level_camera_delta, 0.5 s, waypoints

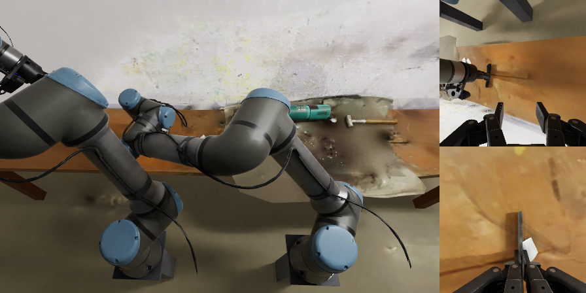R -274 937 627, 15 98 15, 97 -12 -20, 6. L -579 688 641, 50 86 -8, -87 50 -3, 51. Camera 953, -1 85 53, 100 1 0

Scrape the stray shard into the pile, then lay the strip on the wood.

R534498494500500500500 L500500500500500500499
